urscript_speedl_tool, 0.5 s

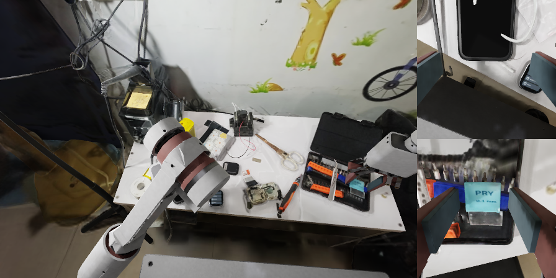R 383 554 211, 0 100 0, 92 0 -40, 47. L -78 510 183, -7 98 16, 92 0 39, 77. Camera 583, -3 84 54, 100 4 0

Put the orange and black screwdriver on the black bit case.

speedl(in_tool([-0.041, -0.077, -0.083, -0.01, 0.07, 0.13]), a=5) # right
rq_move(153) # right
speedl(in_tool([0.000, 0.000, 0.000, 0.00, 0.00, 0.00]), a=5) # left
rq_move(2) # left
